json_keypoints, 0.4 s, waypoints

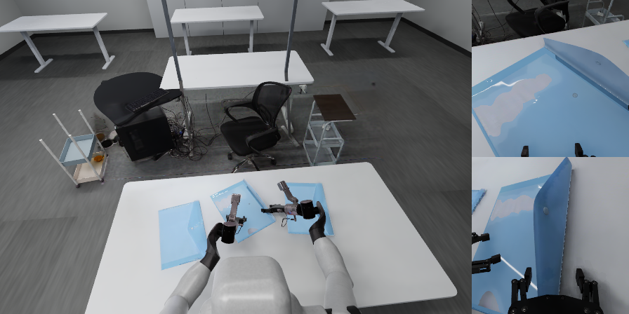R 605 -178 31, 48 62 -62, 50 -78 -39, 68. L 574 -2 19, 70 -19 -69, -26 -97 0, 71. Camera -85 33 1161, 70 -4 -71, -8 -100 -2
{"right": {"points": [547.1, -252.4, 104.8, 583.3, -144.0, 47.7, 626.7, -212.0, 13.4]}, "left": {"points": [490.6, 21.1, 101.6, 562.4, -45.5, 18.7, 586.0, 42.0, 18.5]}}

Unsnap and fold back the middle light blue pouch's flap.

{"right": {"points": [570.7, -255.3, 120.7, 622.9, -163.9, 56.1, 647.2, -211.9, 34.0]}, "left": {"points": [488.4, 22.6, 94.8, 558.5, -43.5, 10.2, 582.1, 44.0, 9.9]}}
